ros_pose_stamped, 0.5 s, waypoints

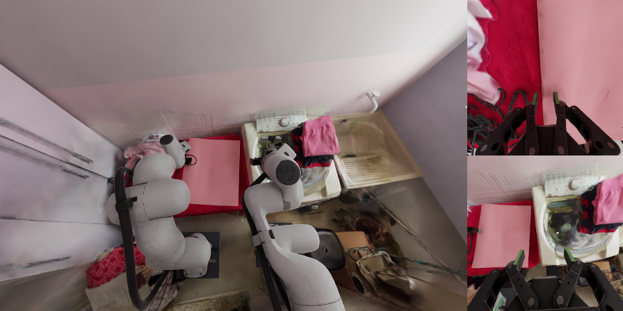R 353 -191 390, 49 -5 -87, -9 -100 1, 91. L 514 285 61, 0 1 -100, -15 -99 -1, 40. Camera 61 -8 1119, 41 -5 -91, -11 -99 0
right_pose: {position: {x: 0.3531, y: -0.1908, z: 0.3905}, orientation: {x: 0.966, y: -0.044, z: 0.253, w: 0.015}}
right_gripper: {position: 0.0908}
left_pose: {position: {x: 0.5140, y: 0.2851, z: 0.0609}, orientation: {x: -0.997, y: 0.077, z: 0.001, w: 0.003}}
left_gripper: {position: 0.0399}

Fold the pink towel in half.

left_pose: {position: {x: 0.5145, y: 0.2861, z: 0.0442}, orientation: {x: -0.997, y: 0.076, z: 0.001, w: 0.004}}
left_gripper: {position: 0.0401}
